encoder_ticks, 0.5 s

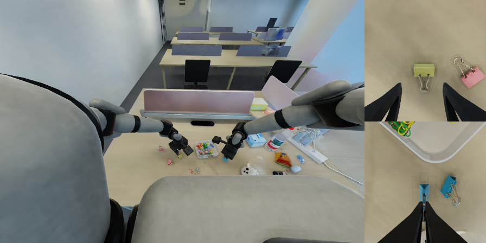R joints -69 31 -113 -77 78 33 -2, 382 -212 70, 0 0 -100, 76 -65 0, 4. L joints -55 27 -90 -76 -18 -5 -49, 419 71 61, -12 -12 -99, -65 76 -1, 49. Torso joints 698. Base. Camera 63 60 689, 71 0 -71, 0 -100 0
1261,2401,765,1169,2930,2427,2026,4,1420,2360,1024,1183,1847,1995,1487,49,698,0,0,2048

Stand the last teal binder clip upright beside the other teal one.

1261,2401,765,1169,2930,2427,2026,2,1443,2353,1032,1204,1827,1987,1486,49,698,0,0,2048
